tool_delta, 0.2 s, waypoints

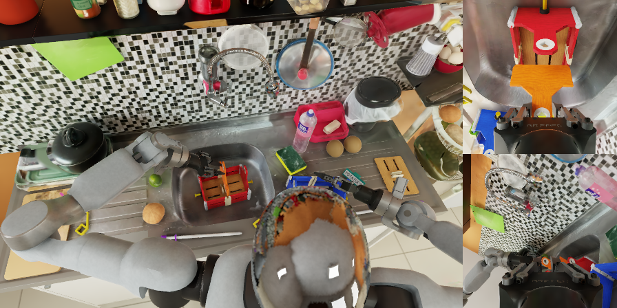R 275 819 460, -83 11 54, 37 84 39, 15. L -37 939 546, 68 71 18, -26 1 97, 36. Camera 1127, 0 84 55, 100 0 0

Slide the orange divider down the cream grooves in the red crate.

R500500500500500500501 L500502499500500500488
